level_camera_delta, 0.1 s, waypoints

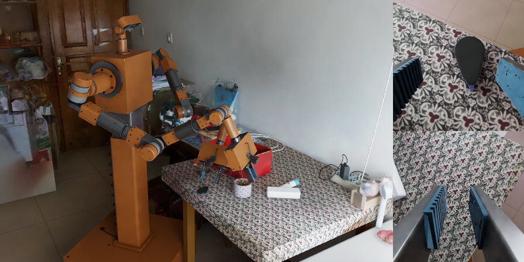R 219 698 1387, 41 90 -11, -46 10 -88, 21. L 59 813 1598, -28 84 -47, -84 2 54, 70. Camera 873, 0 34 94, 100 0 0

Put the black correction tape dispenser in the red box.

R501496498500500501501 L467521482497499504499
